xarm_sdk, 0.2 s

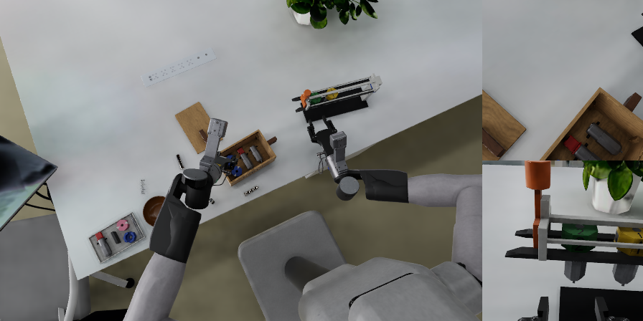R 506 -226 90, 97 -14 -21, -14 -99 4, 42. L 509 121 160, 35 -42 -84, -66 -75 10, 45. Camera 283 172 1120, 20 -9 -98, -41 -91 0
right.set_servo_cartesian([506.1, -226.0, 90.3, 169.2, -77.6, 2.8])
right.set_gripper_position(509)
left.set_servo_cartesian([509.2, 120.9, 160.2, 173.2, -32.5, -37.5])
left.set_gripper_position(543)

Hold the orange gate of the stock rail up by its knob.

right.set_servo_cartesian([504.3, -230.5, 83.9, 177.4, -80.2, -6.7])
right.set_gripper_position(527)
left.set_servo_cartesian([515.1, 93.9, 168.2, 173.4, -33.7, -40.0])
left.set_gripper_position(552)
